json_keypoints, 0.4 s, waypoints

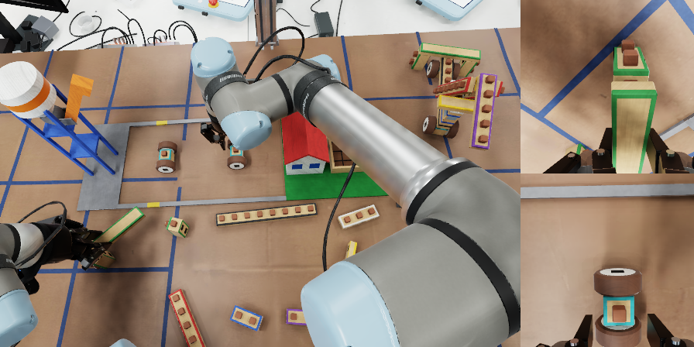R 612 86 75, 0 0 -100, 3 -100 0, 48. L 363 376 97, 25 -24 -94, 70 72 0, 31. Camera 192 -19 828, 41 5 -91, 0 -100 -5
{"right": {"points": [612.1, 85.5, 194.6, 610.9, 119.7, 74.7, 612.7, 52.0, 74.5]}, "left": {"points": [333.5, 405.0, 209.7, 381.1, 394.8, 97.1, 345.5, 358.0, 97.0]}}

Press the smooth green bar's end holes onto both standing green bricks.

{"right": {"points": [612.1, 85.4, 194.5, 611.3, 119.6, 74.6, 612.1, 51.9, 74.4]}, "left": {"points": [335.2, 406.0, 211.9, 371.5, 383.9, 99.2, 357.4, 369.7, 99.3]}}
